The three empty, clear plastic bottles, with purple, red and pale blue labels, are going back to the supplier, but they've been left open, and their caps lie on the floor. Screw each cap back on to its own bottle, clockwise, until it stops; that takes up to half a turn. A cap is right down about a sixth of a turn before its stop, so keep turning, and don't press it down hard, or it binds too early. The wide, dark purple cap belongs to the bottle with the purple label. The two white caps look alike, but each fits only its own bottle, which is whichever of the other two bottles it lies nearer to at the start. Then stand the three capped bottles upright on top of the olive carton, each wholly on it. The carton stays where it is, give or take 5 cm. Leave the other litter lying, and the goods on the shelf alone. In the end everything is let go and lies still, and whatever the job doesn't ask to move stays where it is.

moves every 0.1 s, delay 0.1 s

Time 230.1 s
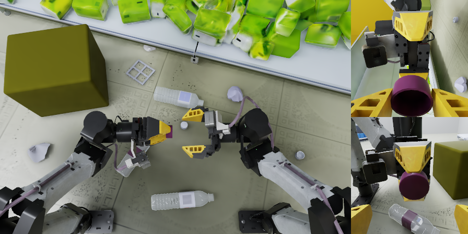C571 R503667291400501499499504600080 L496667294600501501499600497035

R479490505503501501500
R481489506503501501500
R482490506503501501500
R482491505503501501500
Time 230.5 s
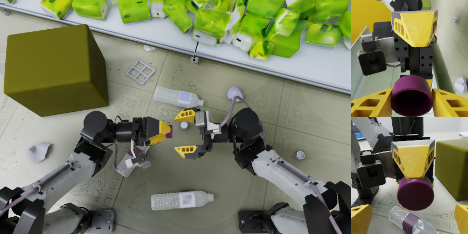C571 R498667292400501499499504600080 L496667294600501501499600497035

R486491504503501502500
R490491504503501502500
R493490504503501502500
R493489503503501502500
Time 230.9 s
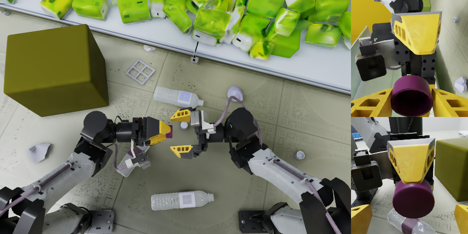C571 R496667292400502499499505600080 L496667294600501501499600497035

R494488503504500502500
R494488503504500502500
R495491502503500502500
R497496501
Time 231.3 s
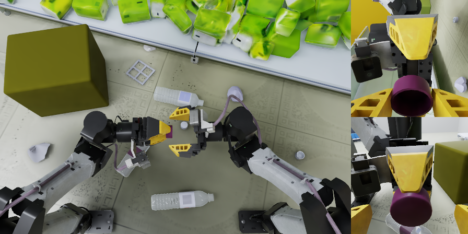C571 R495665293400500500500502600080 L496667294600501501499600497035

R498498501
hold
hold
hold
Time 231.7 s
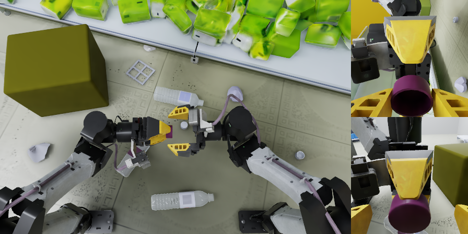C571 R494665293400500500500501600080 L496667294600501501499600497035

hold
hold
R500500499500500500460
R500500499500500500460
R501500500500500500463
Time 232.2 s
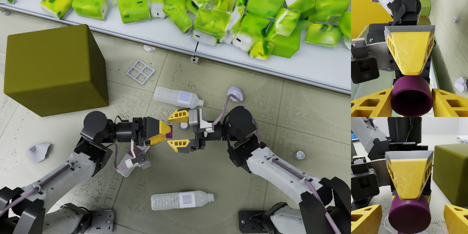C571 R494665293400500500500502600040 L496667294600501501499600497035

R501500500500500500482
R501500501500500500487
R501501500500500500487
R501500500500500500487
L500500500500501500538
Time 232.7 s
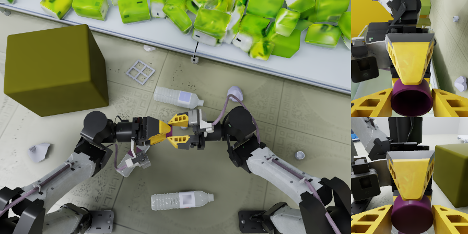C571 R494664293400500499499502600036 L496667294600501502499600497035

L500500500500501500538
L500500500500501500522
hold
hold
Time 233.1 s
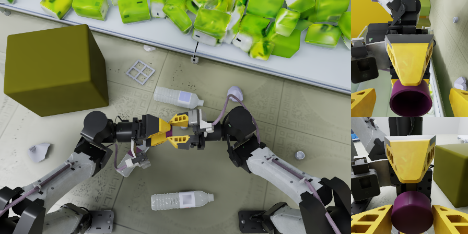C571 R494664293400500499499502600036 L496667294600501501499600497072

hold
L496499502501499500500
L492498503
L482498504501497500500
L472498506501496500500
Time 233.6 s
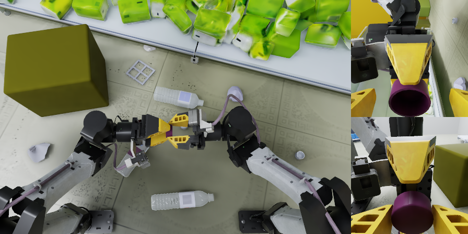C571 R494664293400500499499502600036 L495667295600501501499600497072

R501500499502500499490 L466500504498496501500
R502500498504500498490 L464503501494496503500
R505500494511500495490 L470507498486495506500
R508495490518500493490 L477509496481494509500
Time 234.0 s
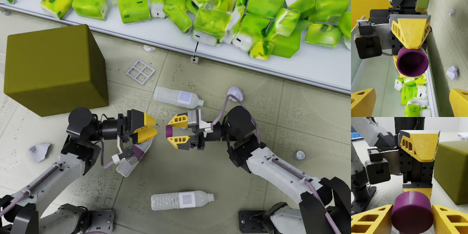C571 R494668292400504499499504600036 L483669297599506508495599484072

R510489487527499493490 L484508494477492512505
R511485487534498493490 L488503497479489514505
R511485488536497492490 L489498501482486516500
R511486489537496492490 L489501504481485519500
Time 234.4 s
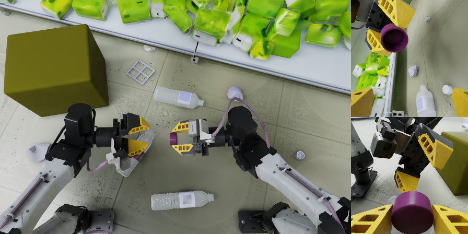C571 R498668287401517498496487599036 L479676292596527509482582445076

R511486490537495493490 L489503506479483520500
R510487491536495492490 L489505508478482520500
R510489490534494492490 L489507507476479520506
R510489491534493491490 L489510506473476520506
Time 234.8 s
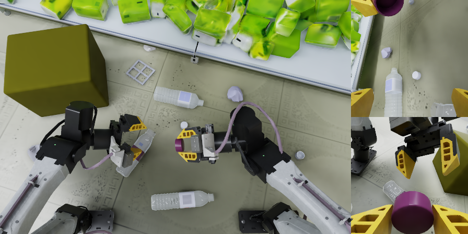C571 R502668282404529499488463592036 L475679291586550512477557421079

R510489490533492491490 L489513505471471520505
R509489489533491491490 L488514505470468519500
R510490489532490491490 L487513505471464518500
R510491488531490490490 L486513505471462518500
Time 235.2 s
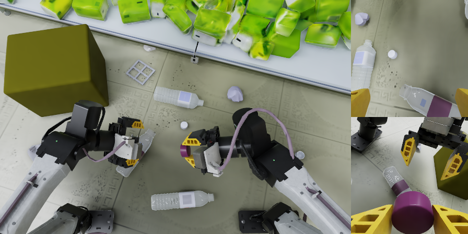C571 R506667278409541500475445579036 L472684289569571512491525404083

R510491489530489489490 L486512505474459518500
R510491489529489489490 L485512505476458519500
R510491490528488489490 L485511505479456519500
R511493489527488489490 L484511506481455520500
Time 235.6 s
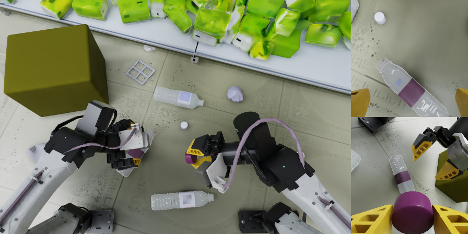C571 R510667273415553500459433562036 L469690287549587510524498403083

R511494489526488488490 L484511506484454520500
R511494489525488488490 L484510507487453521500
R511494491523488489490 L485508507491456519500
R511494492521489489490 L486506507495459518500
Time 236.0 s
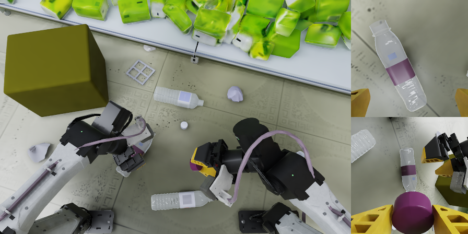C571 R514667269423564502443430542036 L466695286524597507562490422083

R509495494517491492490 L488503507498467514500
R506495496513493494490 L490500507501475511500
R504495498509495497490 L493497507503483507500
R502495499506497499490 L495495506503490504500
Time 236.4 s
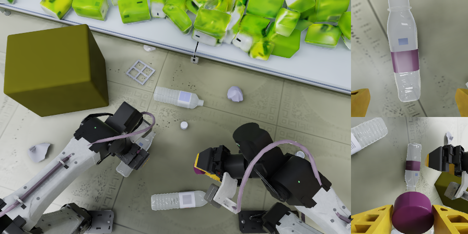C571 R516666268428569505435430529036 L464697286511599507581496441083

R501496498504498500490 L497494506503494503500
R501496497503498500490 L498494505503496502500
R501496497 L498495504502497502500
R501496498 L498495504502498502500
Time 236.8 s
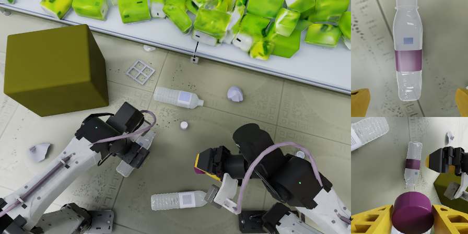C571 R516666268428569506434430527036 L464696287509599508583497444083

R500497499 L499496503
L499498502
hold
hold
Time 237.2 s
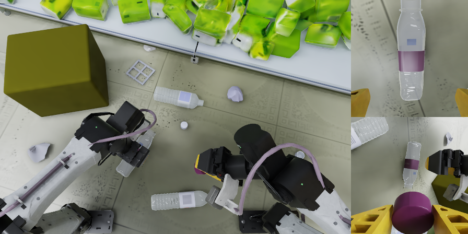C571 R516665267428569506434429525036 L464696287508599510584499445083

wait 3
L500504500
L500509500
L500523499497500501500
L498538497495500503500
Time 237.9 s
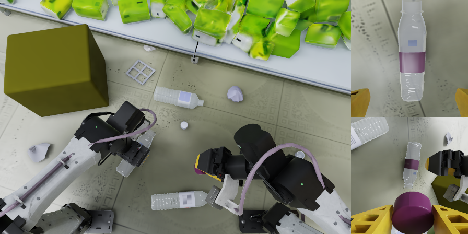C571 R516665267428569506434429525036 L465696289509599512584499445083

L494554491491500506500
L493561488490500506500
L492558488491500506500
L491552487491500505500
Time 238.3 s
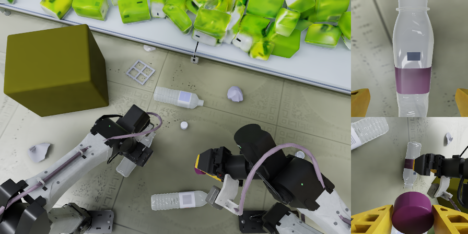C571 R516665267428569506434429525036 L464713289504600505584500445083

L492539487493500504500
L493528488494500503500
L494517490496500502500
L495511491497500501500
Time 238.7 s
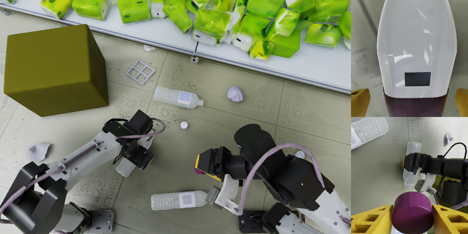C571 R516665267428569506434429525036 L463721288500600500584500445083

L495509491
L496509492
L496508492
L496508492
L496507493
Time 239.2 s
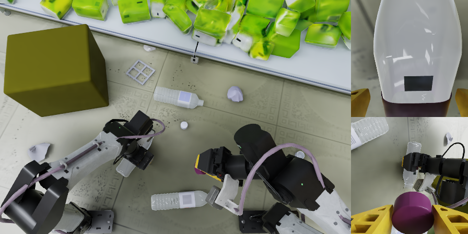C571 R516665267428569506434429525036 L463723287500600500584500445083

L498504495
L499502498
hold
hold
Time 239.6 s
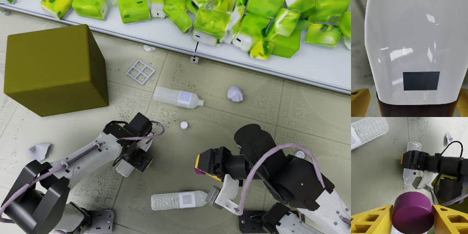C571 R516665267428569506434429525036 L462724286499600499584500445083

hold
L500500499500500500460
L500500499500500500460
L500500500500500500460
L501500500500500500471
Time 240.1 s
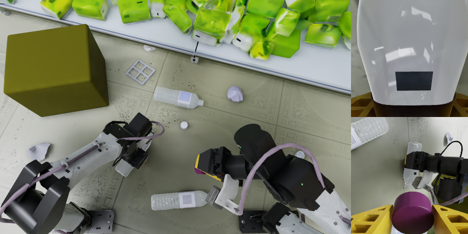C571 R516665267428569506434429525036 L462724286499600499584500445047

L501500500500500500472
L501500500500500500472
L500500500500500500473
L502495502
L503490503501500499490
L508478504503503495490
L513466505504505492490
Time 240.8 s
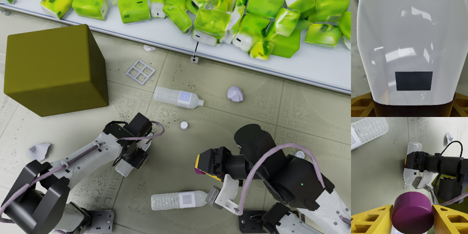C571 R516665267428569506434429525036 L461724285499600498584500445046

L523456502507513484490
L532452499510521477490
L537455489510530473490
L538462479510536472490
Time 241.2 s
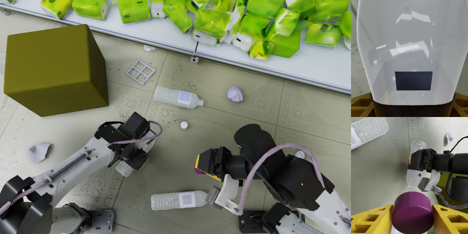C571 R516665267428569506434429525036 L468712284516599504574491434046

L537469471511540472490
L535471467512542472490
L536469468515541472490
L536468468517540473490
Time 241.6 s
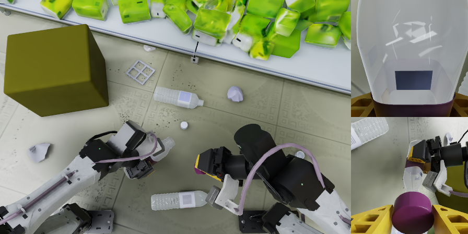C571 R516665267428569506434429525036 L479704276545589506541485410046

L533470470516535476490
L529472473514530479490
L521478479511522484490
L515482484508516488490
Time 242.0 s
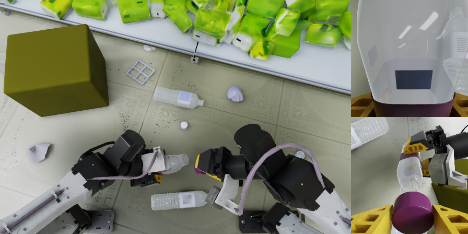C571 R516665267428569506434429525036 L489697270565576502510494401046

L508487489505510492490
L504490493503506495490
L502492495502505496490
L502492496502504497490
